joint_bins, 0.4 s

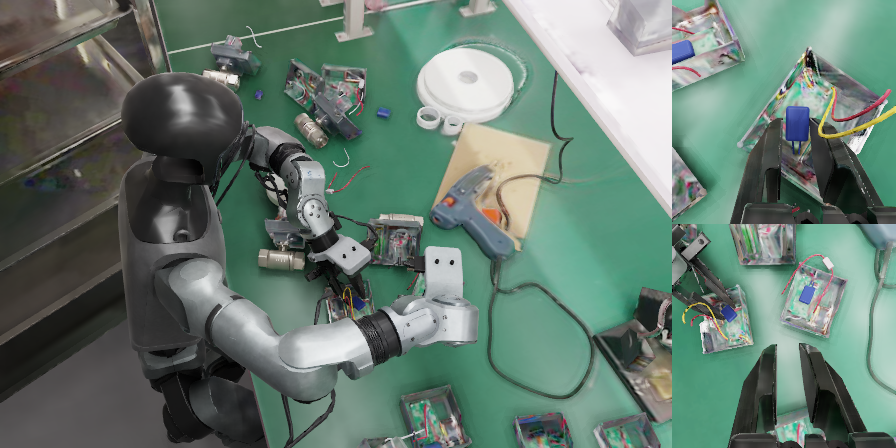R joints -104 -78 87 21 57 23 76, 320 -176 132, 10 58 -81, 94 -32 -12, 15. L joints -70 29 -53 -17 -87 63 31, 242 -83 32, 29 -63 -72, -91 -42 0, 19. Camera 74 -572 972, 15 56 -82, 96 -27 0

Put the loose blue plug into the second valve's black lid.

128 128 128 128 128 128 128 51 129 124 125 132 134 125 125 0
